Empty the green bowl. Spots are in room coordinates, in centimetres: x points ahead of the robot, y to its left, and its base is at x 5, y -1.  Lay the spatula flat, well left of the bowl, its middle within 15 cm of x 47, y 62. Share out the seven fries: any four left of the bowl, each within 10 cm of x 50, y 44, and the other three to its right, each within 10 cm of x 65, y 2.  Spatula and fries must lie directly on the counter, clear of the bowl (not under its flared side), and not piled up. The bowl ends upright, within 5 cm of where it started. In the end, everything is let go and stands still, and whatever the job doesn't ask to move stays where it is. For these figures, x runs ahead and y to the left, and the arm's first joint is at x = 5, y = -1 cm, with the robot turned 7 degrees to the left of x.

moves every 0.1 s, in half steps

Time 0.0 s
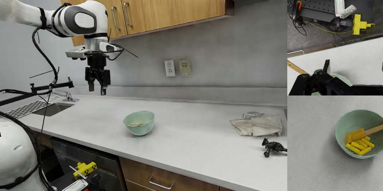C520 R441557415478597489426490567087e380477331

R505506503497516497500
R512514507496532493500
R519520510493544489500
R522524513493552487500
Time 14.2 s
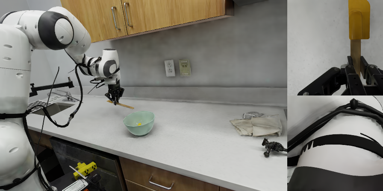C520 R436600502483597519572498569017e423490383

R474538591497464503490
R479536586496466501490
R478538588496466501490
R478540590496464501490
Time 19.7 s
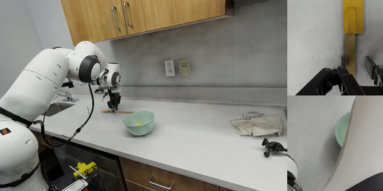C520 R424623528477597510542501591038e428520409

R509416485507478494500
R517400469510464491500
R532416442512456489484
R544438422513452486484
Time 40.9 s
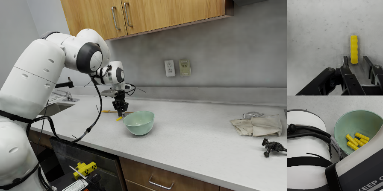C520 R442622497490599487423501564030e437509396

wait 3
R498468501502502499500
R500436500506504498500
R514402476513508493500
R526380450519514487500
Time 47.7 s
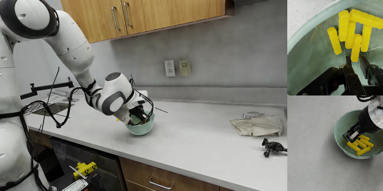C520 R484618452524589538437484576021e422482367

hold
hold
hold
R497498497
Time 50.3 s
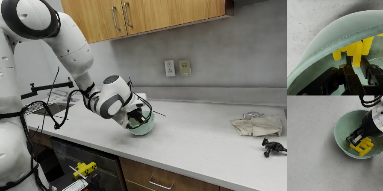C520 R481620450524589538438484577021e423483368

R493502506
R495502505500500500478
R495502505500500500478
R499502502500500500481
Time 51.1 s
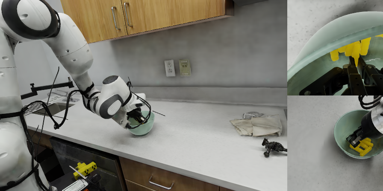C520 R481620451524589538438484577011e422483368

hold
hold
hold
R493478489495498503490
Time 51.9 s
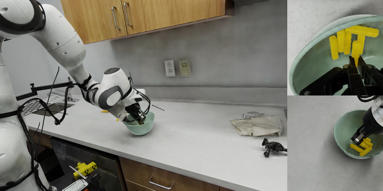C520 R477613447516594529438487577011e414479363

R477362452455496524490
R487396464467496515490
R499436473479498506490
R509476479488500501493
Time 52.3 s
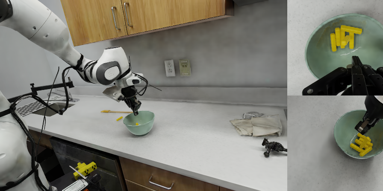C520 R474598444508598517438492578000e402475356

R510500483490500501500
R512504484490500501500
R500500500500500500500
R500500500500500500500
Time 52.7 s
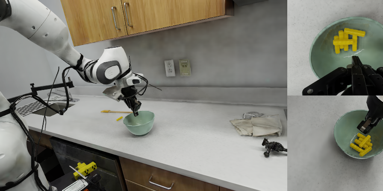C520 R474598442508599515438493578000e401475355

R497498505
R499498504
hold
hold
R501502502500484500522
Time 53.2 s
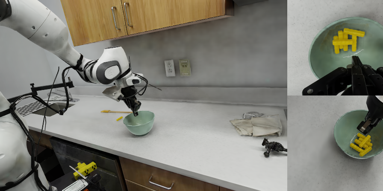C520 R474598442508599515438493578000e401475355

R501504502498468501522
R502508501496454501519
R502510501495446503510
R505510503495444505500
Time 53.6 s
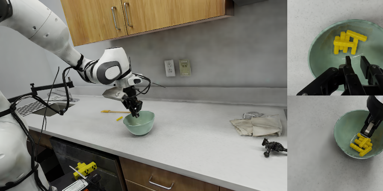C520 R473599441506599513424496564022e402475356

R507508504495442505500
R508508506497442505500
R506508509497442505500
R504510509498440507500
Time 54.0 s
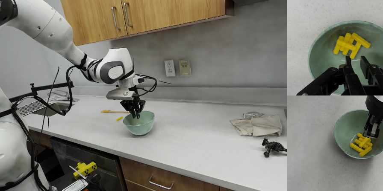C520 R474601440503599511411498545022e404476357

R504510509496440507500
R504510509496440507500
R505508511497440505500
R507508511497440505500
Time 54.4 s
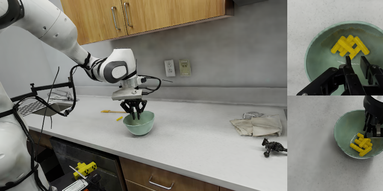C520 R474602440498600508401496515022e408476358

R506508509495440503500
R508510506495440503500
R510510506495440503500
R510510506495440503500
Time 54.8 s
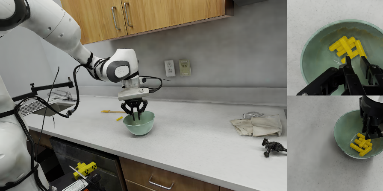C520 R473604440495600505400495492022e410477360

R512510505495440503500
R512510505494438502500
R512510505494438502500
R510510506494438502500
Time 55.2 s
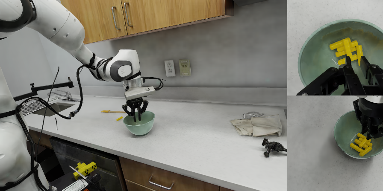C520 R474605439493600500408494462022e413478361

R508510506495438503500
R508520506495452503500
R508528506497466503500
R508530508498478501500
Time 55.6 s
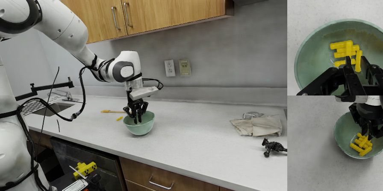C520 R474608439493600496417492445022e415479363

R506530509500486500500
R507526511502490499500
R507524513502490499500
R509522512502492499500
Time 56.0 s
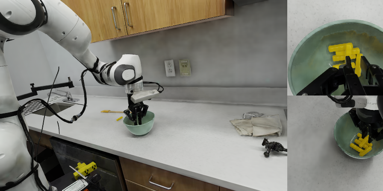C520 R474611438492599494419490443022e418480364

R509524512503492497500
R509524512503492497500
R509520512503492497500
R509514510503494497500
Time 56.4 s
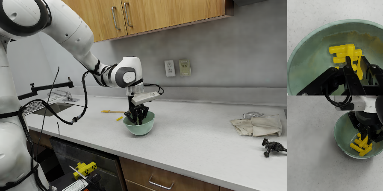C520 R474614439492599494419490442022e419481365

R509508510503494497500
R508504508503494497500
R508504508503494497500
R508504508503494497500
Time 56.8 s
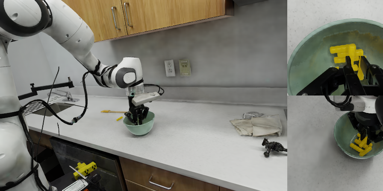C520 R474614439492600495419491442022e420481365

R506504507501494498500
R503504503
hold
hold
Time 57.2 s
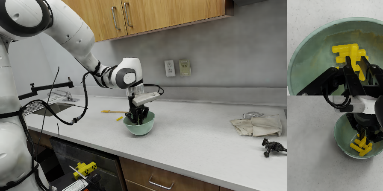C520 R475615440493600495421492440022e420481366

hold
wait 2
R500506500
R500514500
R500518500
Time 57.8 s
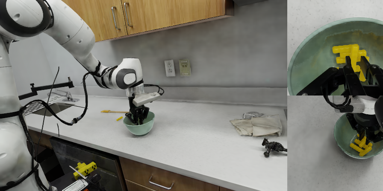C520 R475615440493600495421492440022e420481366

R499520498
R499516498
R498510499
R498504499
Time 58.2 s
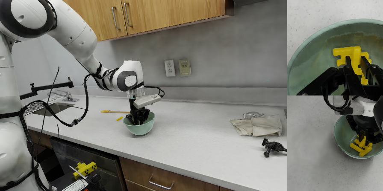C520 R475618440493600495421491439022e422482367

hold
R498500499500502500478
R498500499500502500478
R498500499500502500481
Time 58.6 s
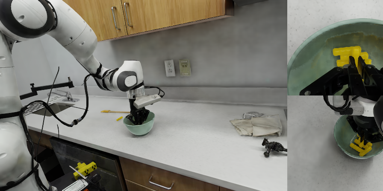C520 R475618440493600495421491439010e422482367

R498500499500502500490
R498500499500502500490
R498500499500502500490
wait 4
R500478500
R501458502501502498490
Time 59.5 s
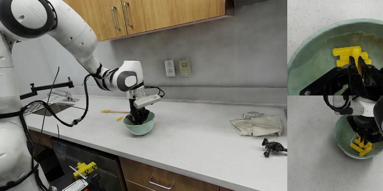C520 R475618440493600495421491440010e422482367

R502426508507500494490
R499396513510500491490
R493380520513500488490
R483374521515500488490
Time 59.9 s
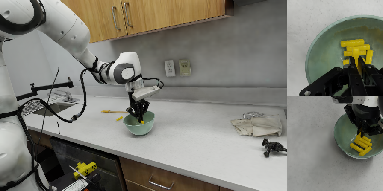C520 R478606443499600501419500441010e416479363

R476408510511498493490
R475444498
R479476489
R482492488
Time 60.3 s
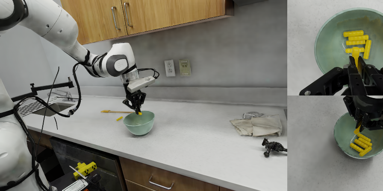C520 R477597445503600505419506441010e409477359

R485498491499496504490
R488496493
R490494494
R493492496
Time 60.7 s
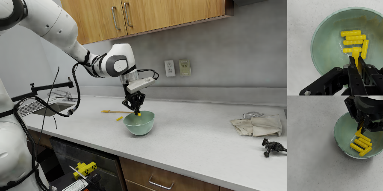C520 R475598444502600505420504440010e408477359

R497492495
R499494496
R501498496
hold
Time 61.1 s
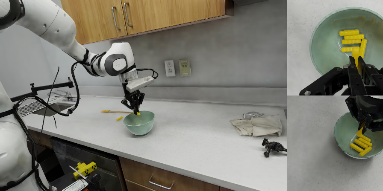C520 R475597444502600505420504440010e407476359

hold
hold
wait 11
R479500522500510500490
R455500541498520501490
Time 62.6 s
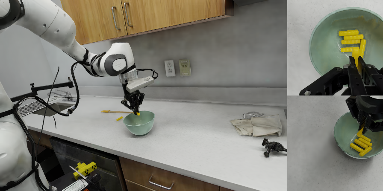C520 R474597444501600504420504441010e407476359

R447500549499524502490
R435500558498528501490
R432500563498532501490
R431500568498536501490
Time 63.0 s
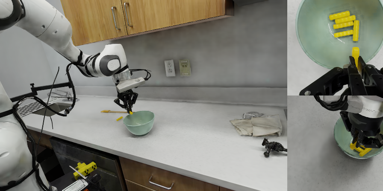C520 R463597452501600505413503451010e406476360

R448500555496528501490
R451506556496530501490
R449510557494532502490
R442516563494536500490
